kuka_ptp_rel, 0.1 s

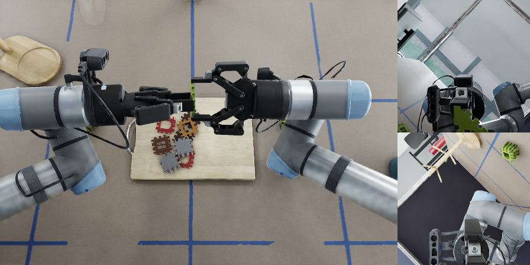R joints 37 -49 62 36 114 161, 457 -13 292, 1 100 0, -71 1 -71, 73. L joints -35 -129 -71 -206 -110 -67, 445 -1 305, 8 -99 -7, -72 -10 69, 40. Camera 195 -17 815, 35 -1 -94, -1 -100 1

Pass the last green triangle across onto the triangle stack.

R: PTP_REL {A1 0.08, A2 0.22, A3 -0.14, A4 0.17, A5 0.38, A6 0.14}
R: GRIP(86.0)
L: PTP_REL {A1 -0.12, A2 -0.15, A3 0.29, A4 -0.28, A5 -0.56, A6 -0.40}
L: GRIP(21.6)
